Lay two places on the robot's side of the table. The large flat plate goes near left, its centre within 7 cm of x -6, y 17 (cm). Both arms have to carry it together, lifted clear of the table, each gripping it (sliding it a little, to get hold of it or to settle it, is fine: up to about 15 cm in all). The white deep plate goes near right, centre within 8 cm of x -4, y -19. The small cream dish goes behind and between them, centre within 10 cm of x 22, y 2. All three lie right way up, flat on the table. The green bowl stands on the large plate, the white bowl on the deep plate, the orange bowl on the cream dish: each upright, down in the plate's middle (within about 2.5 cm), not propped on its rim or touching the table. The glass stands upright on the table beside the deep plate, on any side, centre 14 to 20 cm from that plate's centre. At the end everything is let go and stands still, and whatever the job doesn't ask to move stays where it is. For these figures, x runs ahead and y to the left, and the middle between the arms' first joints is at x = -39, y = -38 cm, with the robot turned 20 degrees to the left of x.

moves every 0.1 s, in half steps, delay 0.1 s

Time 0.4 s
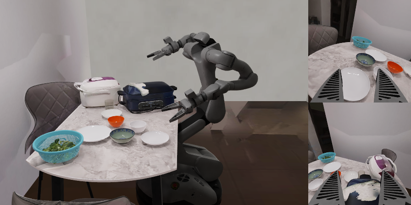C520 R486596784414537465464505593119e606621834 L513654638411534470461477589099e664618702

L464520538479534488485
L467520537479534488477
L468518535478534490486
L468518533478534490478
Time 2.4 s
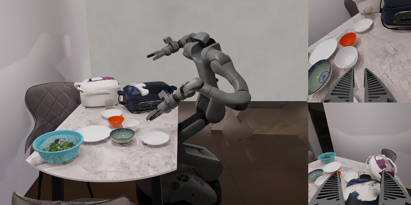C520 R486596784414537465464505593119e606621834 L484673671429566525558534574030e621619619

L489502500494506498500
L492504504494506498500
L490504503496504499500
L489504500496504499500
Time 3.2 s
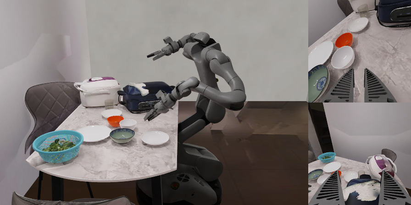C520 R486596784414537465464505593119e606621834 L481675674432569526563536569030e613617616

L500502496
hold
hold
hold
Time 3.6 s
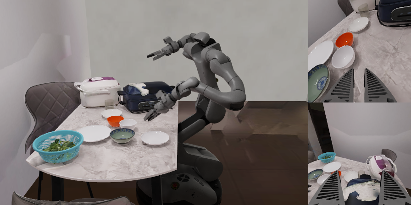C520 R486596784414537465464505593119e606621834 L481675673432569526563536569030e613617616

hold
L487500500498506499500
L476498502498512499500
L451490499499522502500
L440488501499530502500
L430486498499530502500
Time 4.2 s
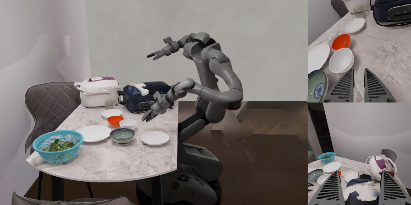C520 R486596784414537465464505593119e606621834 L477677675437570534572535561030e607614613

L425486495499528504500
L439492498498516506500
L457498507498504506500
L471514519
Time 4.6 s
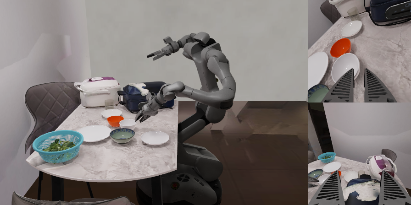C520 R486596784414537465464505593119e606621834 L467678675443571542580536549030e595613611

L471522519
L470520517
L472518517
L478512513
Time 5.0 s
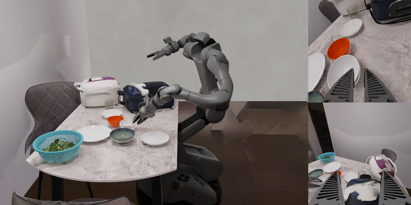C520 R486596784414537465464505593119e606621834 L462683679443571542580536549030e590616613

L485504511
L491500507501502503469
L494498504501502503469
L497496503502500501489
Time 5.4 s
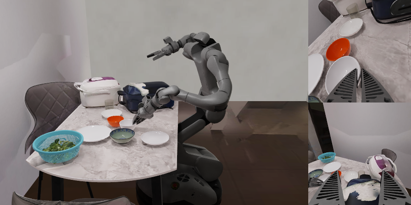C520 R486596784414537465464505593119e606621834 L460684680442570542580536549009e588618614

L499498504500500500493
L499498504500500500493
L499498504500500500493
L502490501
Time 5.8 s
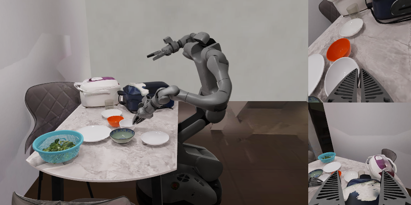C520 R486596784414537465464505593119e606621834 L460684680442570542579536549007e588618614

L504482500
L508466496
L513456494
L511458493
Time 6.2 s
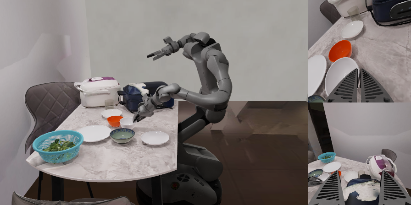C520 R486596784414537465464505593119e606621834 L461680680442570542579536549007e589617613

L510468495
L505482498
L503494499
hold
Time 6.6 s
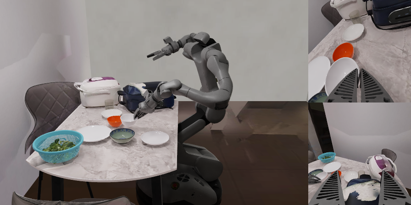C520 R486596784414537465464505593119e606621834 L462674679442570542579536549007e590614612

hold
L512494492
L521490484502498501493
L535494475500496500493
L546496468
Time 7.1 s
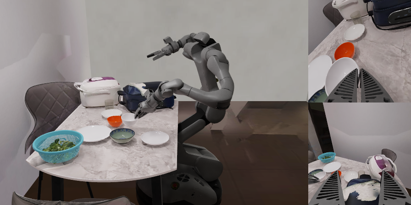C520 R486596784414537465464505593119e606621834 L464672676441569541578537550007e594612611

L554500463501496498493
L559506462501494498493
L562514466499494497493
L564518466500494496493
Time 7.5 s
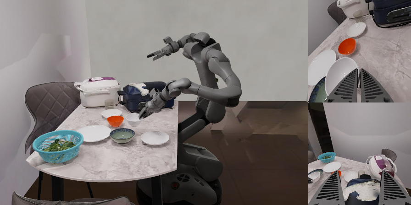C520 R486596784414537465464505593119e606621834 L473669667439569539576538553007e607607610

L565520469501494496493
L565522469501494496493e573500521
L568526472502494494493e572510525
L564524471504492495493
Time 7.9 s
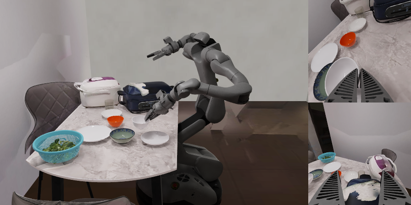C520 R486596784414537465464505593119e606621834 L483669658437569535573538557007e620603613

L562526472503492497493
L561526469501494496493
L558528470501494496493
L550528474
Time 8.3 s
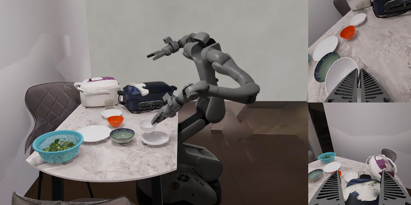C520 R486596784414537465464505593119e606621834 L493672650436570532570537561007e633605618

L536524484503496499493
L526522486
L520522486
L518520485500498500493
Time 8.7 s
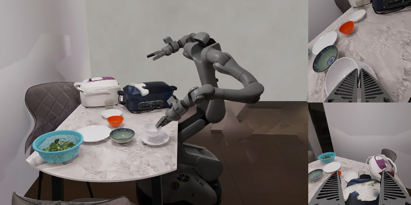C520 R486596784414537465464505593119e606621834 L500676646435570531569536563007e640606623

L515516489
L511512493
L506510496
L501510496500498500493
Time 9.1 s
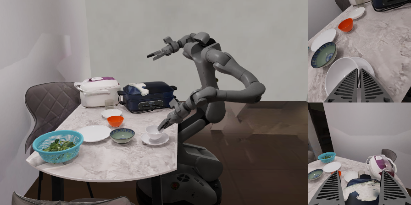C520 R486596784414537465464505593119e606621834 L502679644435570530568536563007e642607624

L501512496
L501512496
L501512496
L501510498
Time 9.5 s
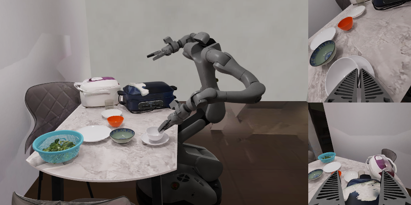C520 R486596784414537465464505593119e606621834 L503681644435570530568536564007e642607625

L499506497499500502515
L498502499499500502515
L500500500500500500513
hold
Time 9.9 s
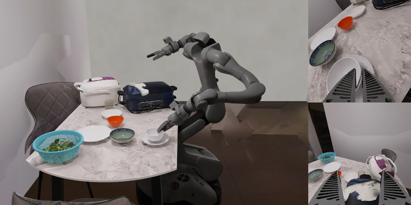C520 R486596784414537465464505593119e606621834 L503682644435570530568536564020e643607625

hold
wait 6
L508492496
L516482491
L528470489
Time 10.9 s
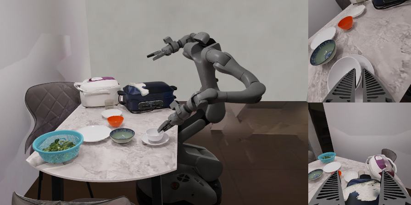C520 R486596784414537465464505593119e606621834 L504681643435570529568536564020e644607625

L533462491497500501500
L532466495485504505500
L530472499473506509500
L532486501469508510500
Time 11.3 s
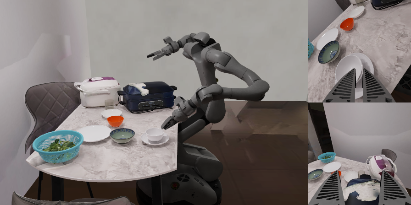C520 R486596784414537465464505593119e606621834 L509673640433570525568543560020e650604630

L536498501469508510500
L534510500468508512500
L533516502470506512500
L530522505471506510500
